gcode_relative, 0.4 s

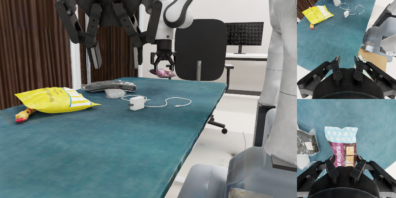R 515 -308 103, 0 -1 -100, -77 -64 1, 73. L 309 515 222, 17 -45 -88, -93 -36 1, 51. Camera 124 833 244, 37 -90 -23, -92 -39 0

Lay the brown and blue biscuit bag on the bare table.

T1 G91 G1 X-10.4 Y52.3 Z6.3
